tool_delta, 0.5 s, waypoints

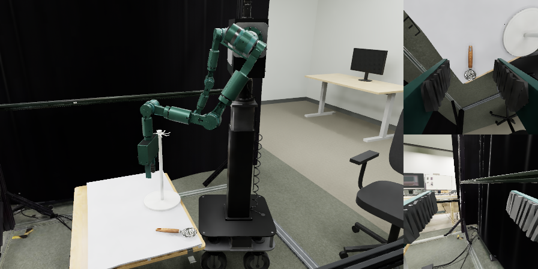R -332 605 2163, -98 -18 0, 0 -1 100, 80. L -235 637 1236, 0 100 0, 17 0 99, 49. Base. Camera 957, 0 34 94, 100 0 0

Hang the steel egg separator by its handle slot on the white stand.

R468499489500506502500 L490501533501500502499 B500500500
